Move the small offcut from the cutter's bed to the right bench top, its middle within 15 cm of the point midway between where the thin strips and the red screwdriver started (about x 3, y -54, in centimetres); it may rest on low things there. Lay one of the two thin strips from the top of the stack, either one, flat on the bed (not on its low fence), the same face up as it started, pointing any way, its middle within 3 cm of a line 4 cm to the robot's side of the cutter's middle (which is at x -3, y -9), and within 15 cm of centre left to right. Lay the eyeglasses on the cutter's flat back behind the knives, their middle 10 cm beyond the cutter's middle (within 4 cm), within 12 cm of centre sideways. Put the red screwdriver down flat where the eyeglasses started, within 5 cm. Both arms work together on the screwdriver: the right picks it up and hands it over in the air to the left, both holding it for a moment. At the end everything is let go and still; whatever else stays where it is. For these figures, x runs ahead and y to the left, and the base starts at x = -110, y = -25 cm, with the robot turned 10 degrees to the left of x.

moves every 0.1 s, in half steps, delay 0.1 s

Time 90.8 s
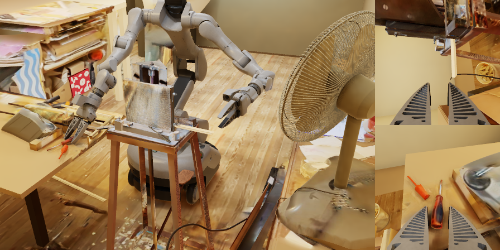C527 R362707611454567442424503564049e421630737 L534670578437522425512597519043e584639723 E500527

hold
R500502500500500500493
R500502500500500500493
R500500500500500500486
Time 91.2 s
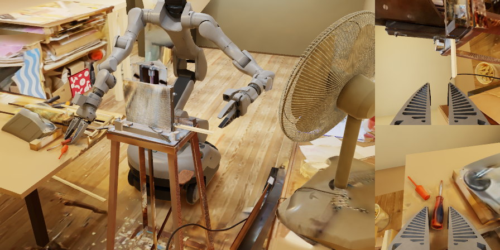C527 R362707611454567442424503564041e421630737 L534670578437522425512597519043e584639723 E500527

R500500500500500500486
R500502500500500500486
R501504502500500500486
R501504502500500500486
